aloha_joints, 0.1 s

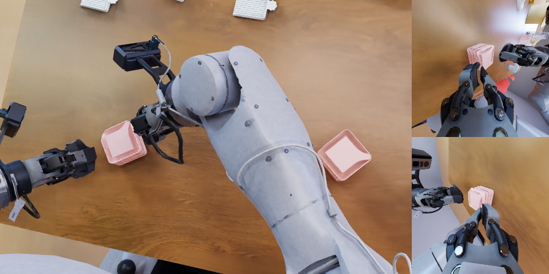R joints -48 -94 30 -60 -20 -3 73, 254 186 67, -41 59 -70, 55 -45 -70, 0. L joints 142 -69 -102 -118 5 -2 -33, 180 253 67, 59 -46 -66, 44 -50 74, 0. Camera 248 -104 867, 5 22 -97, 39 -90 -18
[2.471, -1.200, -1.775, -2.053, 0.082, -0.029, -0.579, 0.00, -0.838, -1.646, 0.528, -1.041, -0.355, -0.047, 1.274, 0.00]

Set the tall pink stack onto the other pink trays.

[2.471, -1.200, -1.775, -2.053, 0.082, -0.029, -0.579, 0.00, -0.824, -1.639, 0.510, -1.040, -0.344, -0.041, 1.265, 0.00]
